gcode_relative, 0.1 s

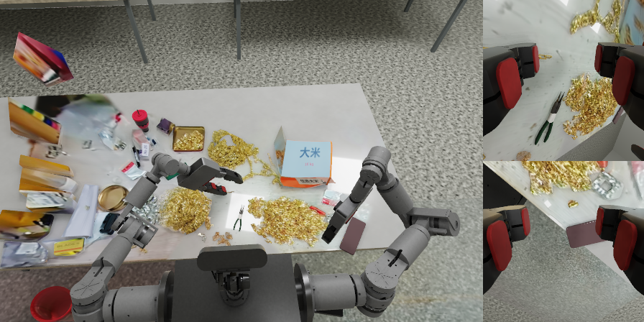R 300 -444 149, -1 -2 -100, 65 -76 1, 106. L 593 7 54, 13 -62 -78, 14 -76 63, 100. Camera -147 -10 1380, 56 -3 -83, -6 -100 0

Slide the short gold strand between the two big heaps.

T2 G91 G1 X-4.9 Y-2.9 Z-0.9 A0.0 B0.2 C-0.6 S106.0
